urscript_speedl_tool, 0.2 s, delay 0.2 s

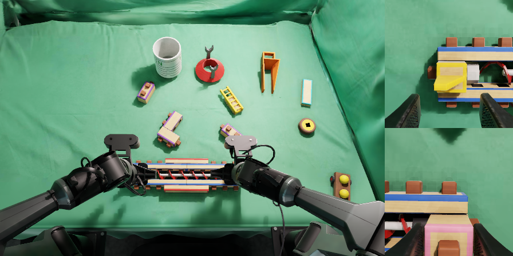R 137 799 194, 1 97 25, 100 -1 -1, 37. L -151 754 182, 0 97 26, 100 0 0, 47. Camera 851, 1 92 38, 100 -1 0

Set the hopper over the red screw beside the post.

speedl(in_tool([0.003, 0.000, -0.012, 0.01, 0.01, 0.00]), a=5) # right
rq_move(85) # right
speedl(in_tool([0.000, 0.000, 0.000, 0.00, 0.00, 0.00]), a=5) # left
rq_move(134) # left
